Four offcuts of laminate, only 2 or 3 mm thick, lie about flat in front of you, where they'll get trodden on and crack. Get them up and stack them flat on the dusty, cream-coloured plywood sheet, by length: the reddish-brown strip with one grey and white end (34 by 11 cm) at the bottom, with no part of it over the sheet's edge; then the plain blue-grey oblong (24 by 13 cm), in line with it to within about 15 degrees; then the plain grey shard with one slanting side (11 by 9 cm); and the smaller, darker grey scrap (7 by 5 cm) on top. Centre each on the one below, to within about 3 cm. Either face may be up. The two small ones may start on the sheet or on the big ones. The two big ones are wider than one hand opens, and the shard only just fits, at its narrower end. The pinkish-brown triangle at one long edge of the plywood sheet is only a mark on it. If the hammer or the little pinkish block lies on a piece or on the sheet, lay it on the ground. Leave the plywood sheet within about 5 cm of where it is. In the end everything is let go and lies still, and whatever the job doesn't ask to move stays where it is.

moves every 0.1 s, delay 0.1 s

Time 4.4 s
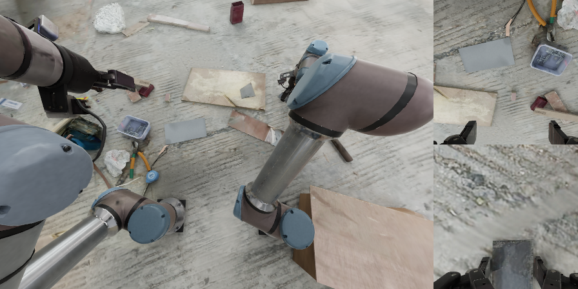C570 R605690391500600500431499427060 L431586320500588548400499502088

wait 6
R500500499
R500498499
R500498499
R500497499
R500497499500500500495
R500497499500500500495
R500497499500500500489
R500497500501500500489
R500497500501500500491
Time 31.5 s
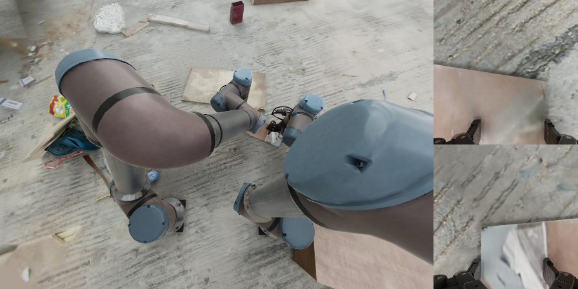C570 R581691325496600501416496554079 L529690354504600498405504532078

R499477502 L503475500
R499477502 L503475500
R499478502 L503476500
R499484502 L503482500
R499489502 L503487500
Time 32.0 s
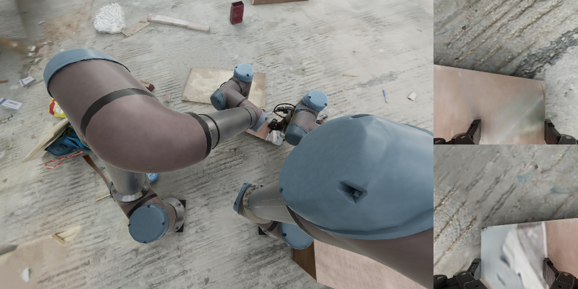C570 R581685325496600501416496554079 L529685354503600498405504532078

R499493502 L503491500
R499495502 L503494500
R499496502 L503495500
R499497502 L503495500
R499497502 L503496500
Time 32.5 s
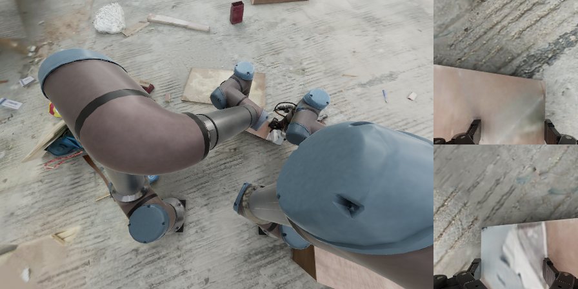C570 R581684325497600501416496554079 L529683354503600498405504532078

R499498502 L503496500
R499498502 L503496500
R499498502 L503496500
R497497508 L500495504
R494496514 L497495509
R486494530501498500500 L487493523501498499500
R478493545501496501500 L479491535500497499500
R470492561501494501500 L470491548500495499500
R464492573501492501500 L463490558500493499500
R460493582501491501500 L458492563500492500500
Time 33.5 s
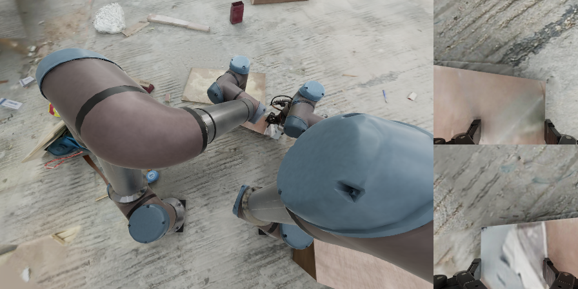C570 R576682336497600502414496551079 L523682363504600499404504529078

R458494588500489501500 L455493566500490500500
R457496591500488500500 L454495567500489500500
R456497592500488500500 L453496567500488499500
R455498593500488500500 L453497567500488499500
R454499593500487500500 L453498567500488499500
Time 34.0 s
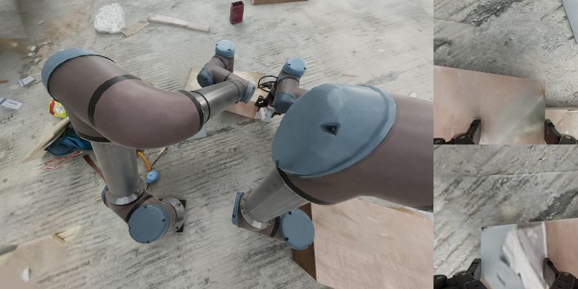C570 R565681363496600501409496541079 L509680383503600499402504518078

R454500593500488501500 L454499567500488499500
R454502592501488501500 L454501567500488499500
R454504589501489501500 L456503566500490499500
R455506586501490501500 L458505565500491499500
R459507575500491501500 L463507558500492499500
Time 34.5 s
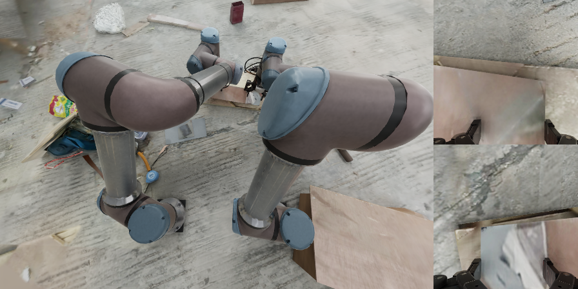C570 R552682390496600501405496530079 L494681403504600500400504506078

R463508566500493501500 L468507551500494499500
R470508550500494501500 L476507539500495499500
R476508537500496501500 L483507529500497499500
R483508524 L490507518
R488507514 L496507511
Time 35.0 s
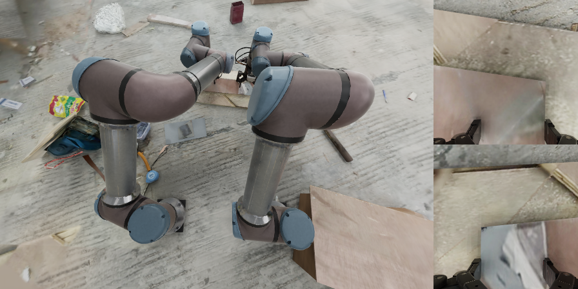C570 R544685406496600501403496524079 L485684416504600500400504500078

R492506508 L499506505
R494505504 L501505502
R495504503 L502503501
R495502502 L503502501
R495501502 L503501500
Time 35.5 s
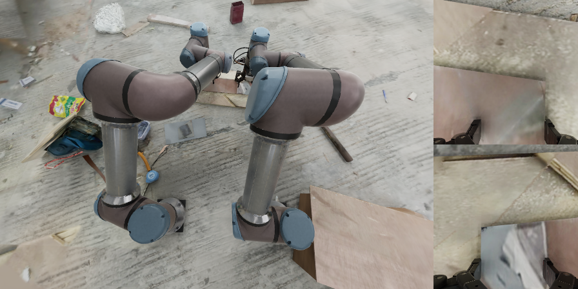C570 R543687408496600500403496523079 L484686417504600500400504500078

R495500502 L503500500
R497499501 L501499500
R499499501 L499499500
R501498500 L497499501
R503498500 L496499501
R504498500 L495498501
R506498500 L494498501
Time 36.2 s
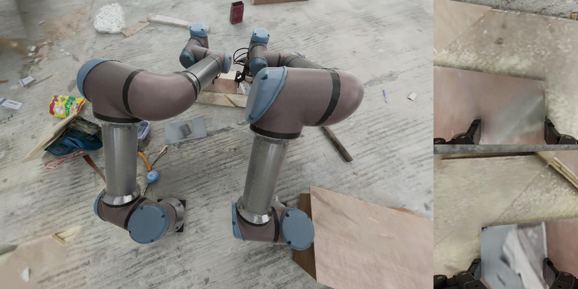C570 R543688408495600500403495523079 L484686417504600500400504500078

R505497500 L494499501
R503497500 L496499501
R502497500 L497499501
R501496501 L498498501
R501496501 L498498501
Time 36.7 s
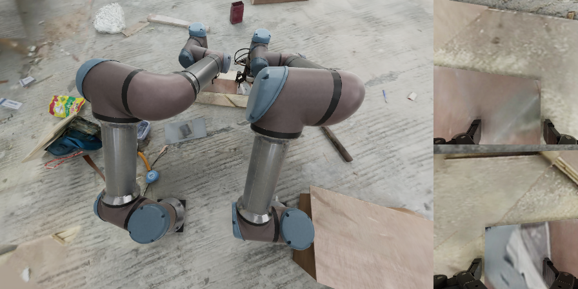C570 R544688407495600500403495523079 L483686418504600500400504500078

R501496501 L499498501
R500497501 L499499500
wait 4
R500497500 L500496500
R500494500 L500492500
R500490500 L500487500
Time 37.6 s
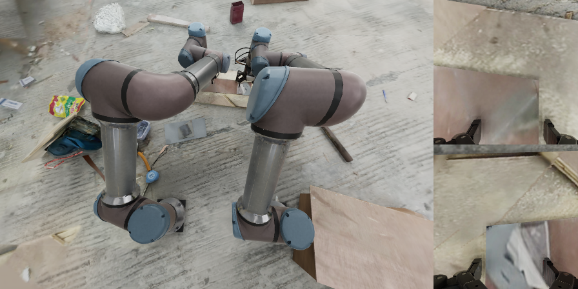C570 R544687408495600501403495523079 L483686418505600500400505500078

R500487500 L500483499
R486481486500498500477 L488478481500499500478
R472476473500496500477 L477474462500498500478
R455473456500494500477 L464473441500496500478
R442473443500493500490 L455472426500495500490
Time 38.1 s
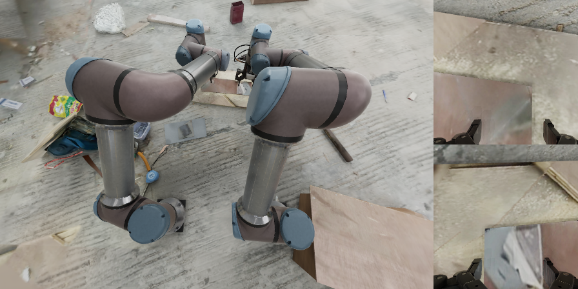C570 R540681404495600501402495521071 L479680412504600500400504499063

R434475435500492500485 L449475416500495500492
R430478430500491500500 L445478410500494499500
R427483427500490501500 L443484406500494499500
R426488425500489501500 L442488405500493499500
R425491425500488501500 L442492404500493499500
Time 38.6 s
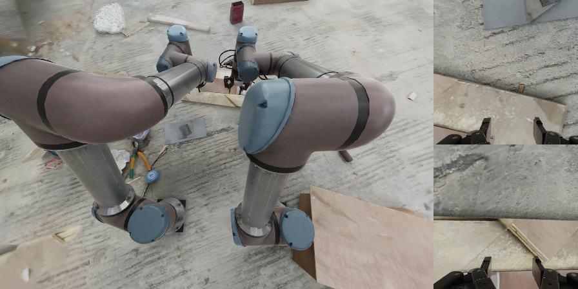C570 R520674384495600500401495512055 L464673386505600500400505494055

R425494424500487501500 L442494404500493499500
R425495424500487501500 L442495403500493499500
R425496424500487500500 L442496403500492499500
R426496425500487500500 L443496404501492499500
R427496426500488500500 L443496406501492500500
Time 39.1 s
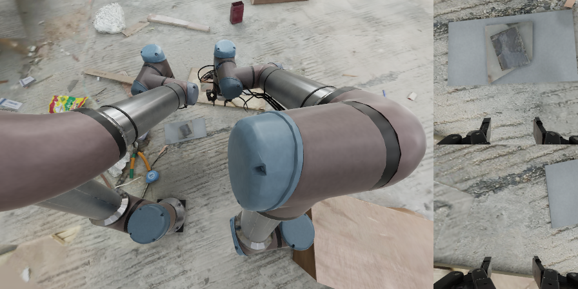C570 R497671362494600500400494499055 L446671357506600500401506486055

R435497434500489500500 L449497415501493500500
R443497441500490501500 L454497424500494500500
R456498455500493501500 L464498441500496500500
R467499465500494501500 L473499455500497500500
R479500477500496500500 L483499471
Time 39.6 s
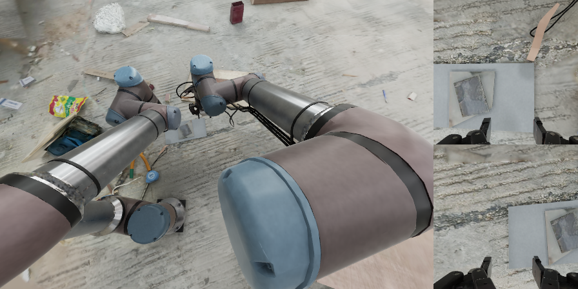C570 R480670344493600499401493488055 L433670334506600501402506480055

R487501486 L490500482
R493501492 L495500491
R497501496 L497500495
R499502498 L499500498
R500502498
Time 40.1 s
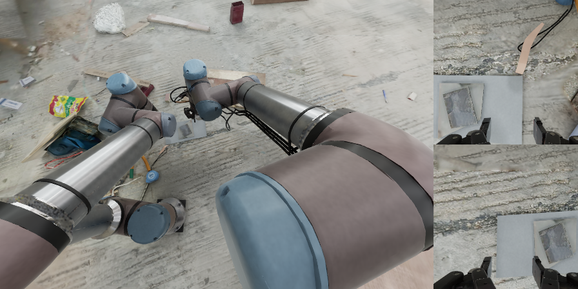C570 R477670341494600499401493486055 L430670330506600501402506479055

R500502499
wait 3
R500508500 L500507501
R500515500 L501514501
R499531500 L503529502
R499544499 L504542502
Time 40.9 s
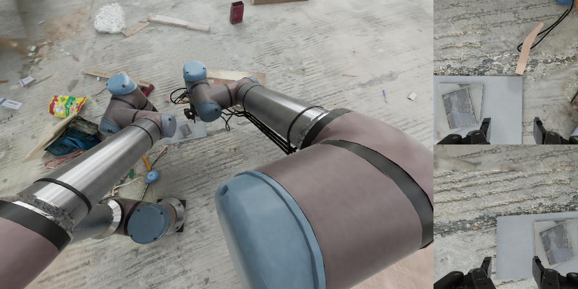C570 R477672341494600499401494486055 L430672330506600501402506479055

R499549499 L505547502
R499551499 L505548502
R499541499 L504539501
R499532499 L503529501
R499522500 L502521500
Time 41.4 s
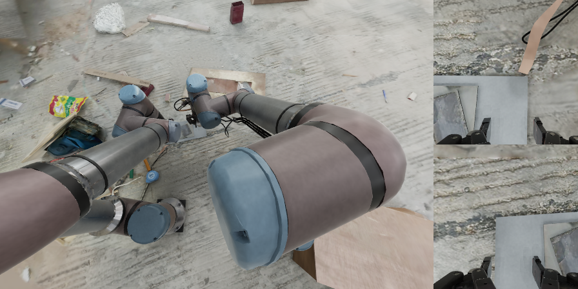C570 R477686341494600499401494486055 L431685330506600501402506479055

R500516500 L501515500
R500510500 L501509500
R500506500 L501506500
R500503500 L501503500
L501502501
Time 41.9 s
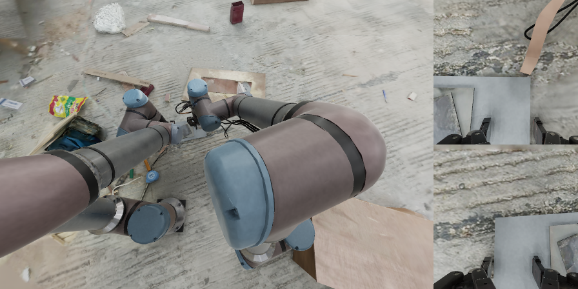C570 R476690340494600499401494486055 L431688330506600501402506479055

hold
hold
hold
hold
hold
hold
hold
L500500500
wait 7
L500501499
hold
hold
hold
hold
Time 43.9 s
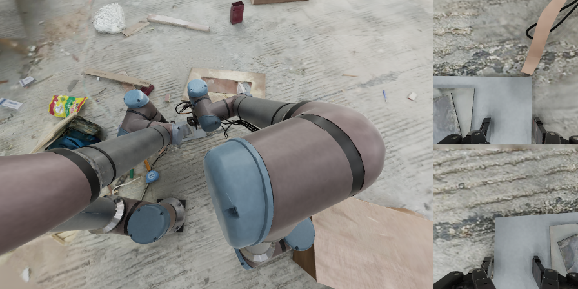C570 R476690341494600499401494486055 L432689330506600501402506479055

hold
hold
hold
L500501500
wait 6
R500498500 L499498500
R500496500 L499496500
R500497500 L500497500
R500499500 L500498500
R498499500 L502498501
R496499500 L503499501
R495499499 L505499502
R494499500 L506499502
R495499500 L505499502
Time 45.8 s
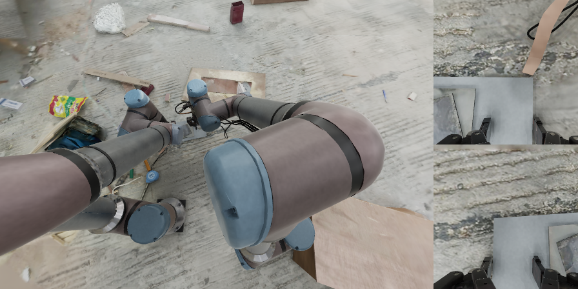C570 R476690340494600499401494486055 L432689330506600501402506479055

R496499500 L503499501
R497494500 L502495501
R497490500 L502490501
R497483500 L502483501
R498476500 L502477502
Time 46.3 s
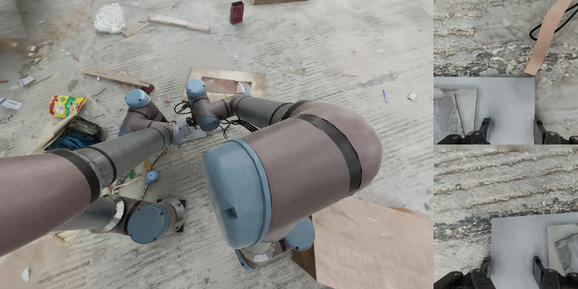C570 R475689340494600499401494486056 L433688330506600501402506479055

R497475501 L502477502
R498476500 L502479502
R497482500 L502484502
R497487500 L502489501
R497491501 L502493501
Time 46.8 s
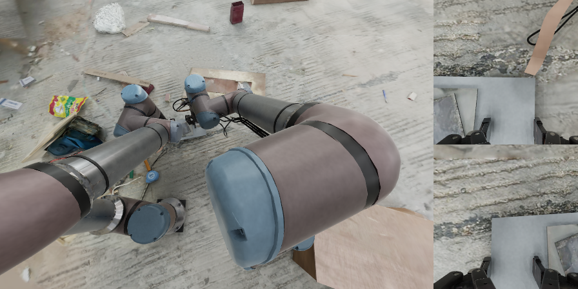C570 R476684340494600499401494486056 L433682330506600501402506479055

R497494501 L502495501
R497495501 L502497502
R498495501 L502497502
R498495500 L502498502
R498496500 L502498502
R498496500 L502498501
R498496500 L502498501
R498496500 L502498501
R501495505 L506497507
R505495509500501501500 L510496512500501499500
R516492522500503501500 L520494527500503499500
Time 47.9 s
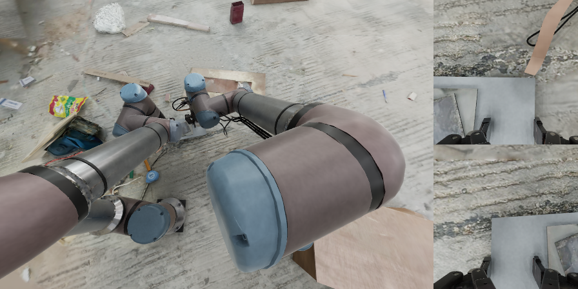C570 R476683340494600499401494486056 L433682331506600501402506479055

R526490534500504501500 L530492540500505499500
R536489546500506501500 L541490554500506499500
R544489554500506501500 L549489565500507499500
R550489560500508501500 L554490572500508499500
R553491562500509501500 L557492577500509499500
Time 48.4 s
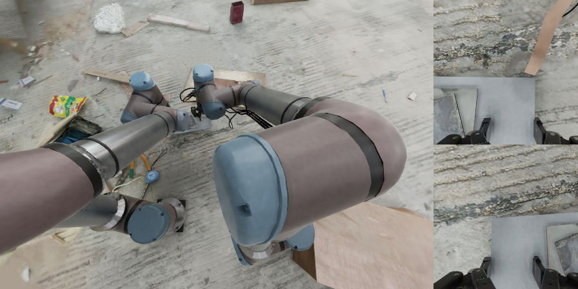C570 R486680353494600499401494492056 L443679345506600500401506484055

R554493563500510501500 L559494579500511499500
R555495563500511501500 L560496581500512499500
R555496564500511501500 L560497581500512499500
R555497564500512500500 L561498581500512499500
R555498564500512500500 L561499581501512499500
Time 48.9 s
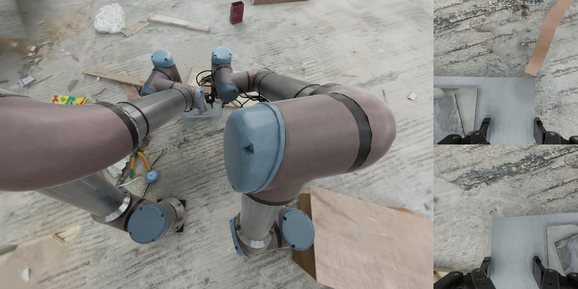C570 R503679372494600500400494503056 L459678369506600500400506495055

R555498564500512500500 L562500581500512499500
R555499564500511500500 L562501581500512499500
R554501564500511501500 L562502580500512499500
R553502564500509501500 L561504577500510499500
R551504563500509501500 L560505575500509499500
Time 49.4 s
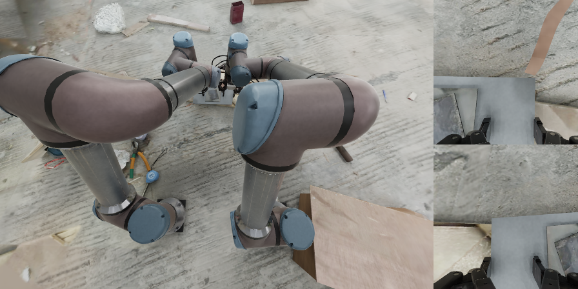C570 R519680391494600501401494515056 L476678394506600499400506507055

R545504556500507501500 L554506566500508499500
R539504550500506501500 L548505558500507499500
R529503538500504501500 L538504543500505499500
R521502529500503501500 L529503532500504500500
R512501518 L520502520
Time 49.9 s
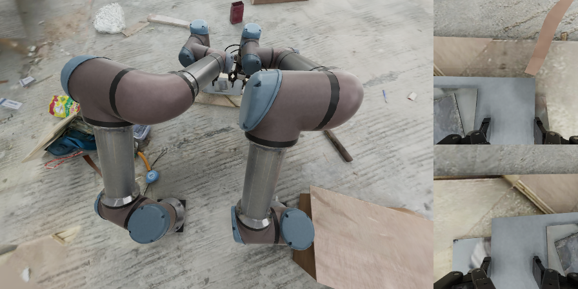C570 R532681406494600501403494522056 L489680412506600499401506513055

R506500511 L514501511
R501499506 L509500506
R499498503 L507500502
R498498502 L505499501
R497498501 L505499500
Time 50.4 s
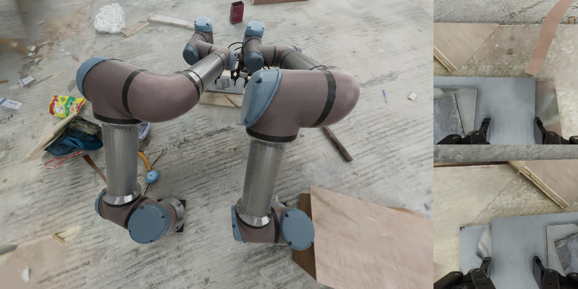C570 R534682409494600501403494523056 L491681415505600499401506514055

R497498501 L504499500
R497498501 L504499499
R497498501 L504499499
R497498501 L504499499
R497500501 L504501499
R497502500 L504503499
R497504500 L505506499
R497506500 L505508499
R497507500 L505509499
R497507500 L505509499
R497505500 L505507499
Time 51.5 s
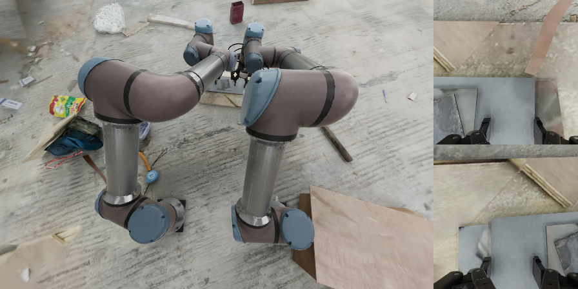C570 R534684409494600501403494523056 L491683415505600499401505514055

R497504500 L504506499
R497502500 L504504499
R497501500 L504502499
R498500500 L503501500
R500500499 L501501500
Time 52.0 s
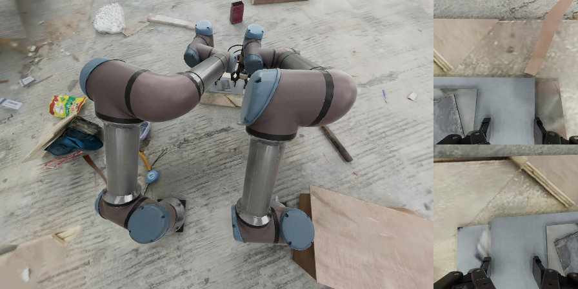C570 R535685409494600501403494523056 L491684415505600499401505515055

R502500499 L499500500
R504499499 L497500500
R505499499 L496500501
R506498499 L494500501
R505497500 L494499501
R504497500 L495499501
R502496500 L497499500
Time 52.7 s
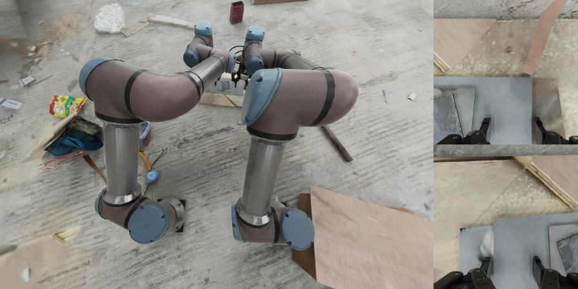C570 R536686409493600500403493522056 L491684415506600499401506515055

R501496501 L498499500
R501496501
R501496501
R500497501
R500497500
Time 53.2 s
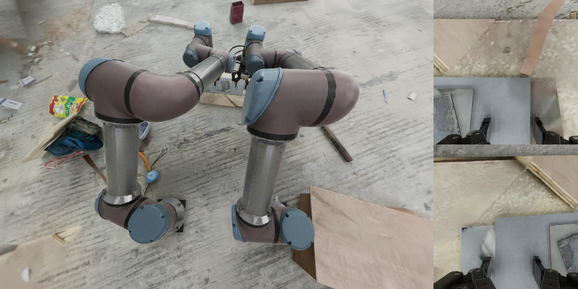C570 R536685409493600501403493522056 L490684415506600499401506515055

hold
hold
hold
hold
hold
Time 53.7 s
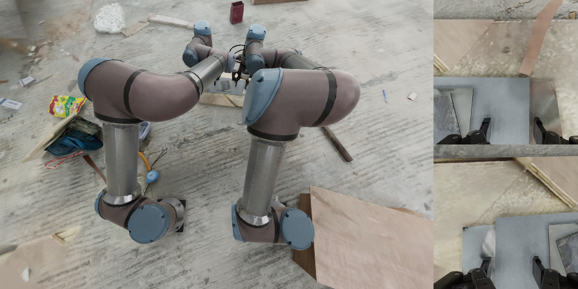C570 R536684409493600501403493522056 L490684415506600499401506515055

hold
R500493500 L500492500
R501484500 L500484500
R512463503500500498533 L489463504500500501533
R523444507500500497533 L478445508501500502533
R535428509500500496533 L466429512501500503533
R544417511499500495533 L457419514501500504532
R544418511499500495525 L456420514501500505518
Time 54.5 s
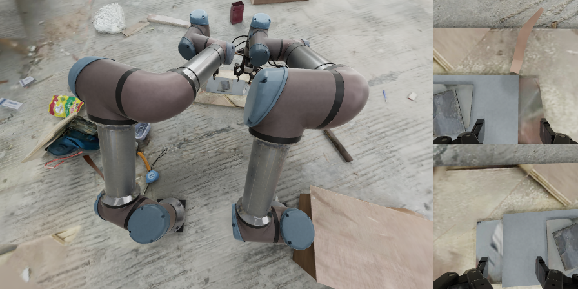C570 R542671410496600501403496522078 L485670417504600499401504515084

R543423510499500496510 L457425513501500505500
R535439508500500497500 L466440510500500504500
R527453506 L473454508
R518469504 L483470505
R511481502 L489482503
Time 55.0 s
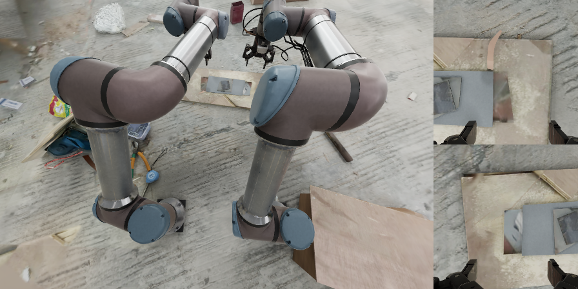C570 R552651413499600500403499523088 L474651420500600499401500515088

R506490501 L494490502
R503494501 L497495501
R502497501 L499498501
R501498501
hold
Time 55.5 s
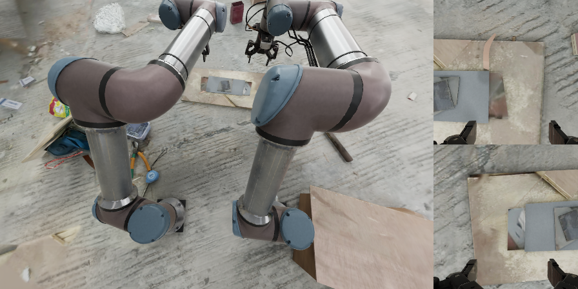C570 R554649413499600500403499523088 L472648421500600499401500515088

L501502500
L501502500
L501502500
L501502500
L501502499
L501502499
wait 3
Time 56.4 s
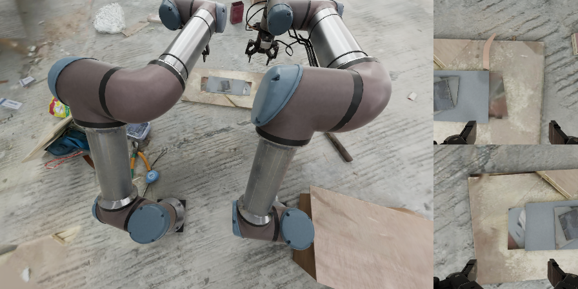C570 R554649413499600500403499523088 L473649421500600499401500515088

hold
hold
hold
hold
hold
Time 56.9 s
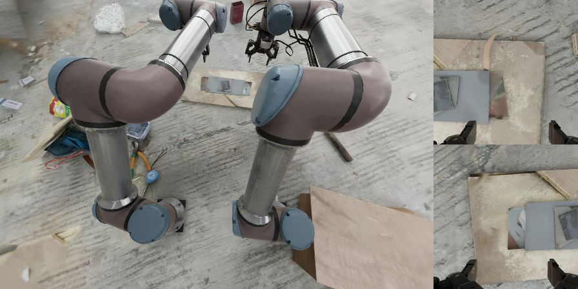C570 R554649413499600500403499523088 L473649421500600499401500515088

hold
hold
hold
hold
hold
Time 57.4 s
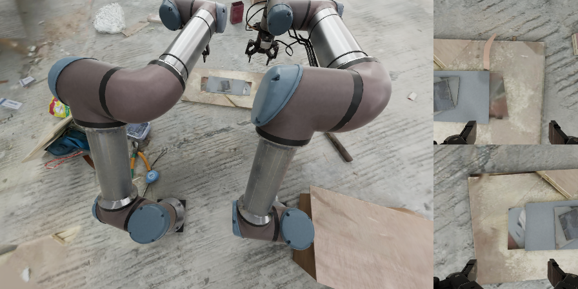C570 R554649413499600500403499523088 L473649421500600499401500515088

hold
hold
hold
hold
hold
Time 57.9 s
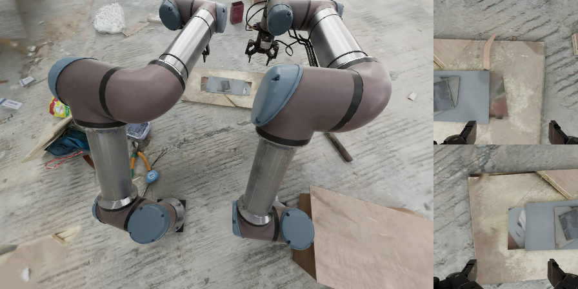C570 R554649413499600500403499523088 L473649421500600499401500515088

done
